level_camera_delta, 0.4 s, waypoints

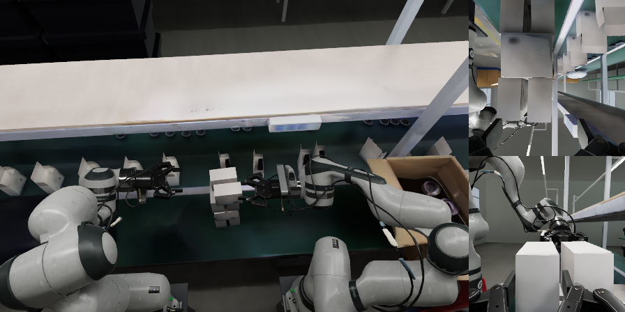R 5 946 470, -99 -7 -8, -8 -3 100, 57. L -215 940 516, 97 22 12, -12 0 99, 89. Camera 1272, -1 83 55, 100 2 0

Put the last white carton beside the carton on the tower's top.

R538504503498498497499 L500500500500500500499
